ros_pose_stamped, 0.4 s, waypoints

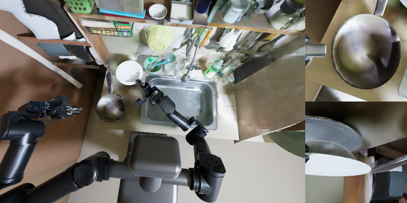R 510 148 127, 63 71 -31, 20 24 95, 3. L 229 471 234, 16 -34 -93, -90 -44 0, 18. Camera 158 17 925, 25 1 -97, 11 -99 2
right_pose: {position: {x: 0.5097, y: 0.1484, z: 0.1272}, orientation: {x: 0.283, y: 0.759, z: 0.549, w: 0.208}}
right_gripper: {position: 0.0034}
left_pose: {position: {x: 0.2294, y: 0.4711, z: 0.2337}, orientation: {x: 0.833, y: -0.519, z: 0.162, w: 0.103}}
left_gripper: {position: 0.0180}

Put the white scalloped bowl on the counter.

right_pose: {position: {x: 0.3993, y: 0.0470, z: 0.1122}, orientation: {x: 0.352, y: 0.736, z: 0.522, w: 0.249}}
right_gripper: {position: 0.0000}
left_pose: {position: {x: 0.2293, y: 0.4714, z: 0.2336}, orientation: {x: 0.833, y: -0.519, z: 0.162, w: 0.102}}
left_gripper: {position: 0.0000}
